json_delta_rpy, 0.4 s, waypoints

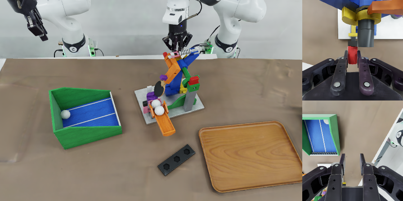R 349 -394 340, -4 13 -99, -96 -29 0, 29. L 238 109 144, 24 7 -97, 30 -96 0, 21. Camera 1030 -45 896, -58 3 -82, 2 100 2

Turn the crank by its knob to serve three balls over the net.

{"right": {"position": {"x": 0.1, "y": -0.1, "z": 0.1}, "grip": 0.32}, "left": {"position": {"x": 3.2, "y": -5.8, "z": -3.2}, "rotation": {"roll": 1.0, "pitch": -0.6, "yaw": 0.2}, "grip": 0.00}}
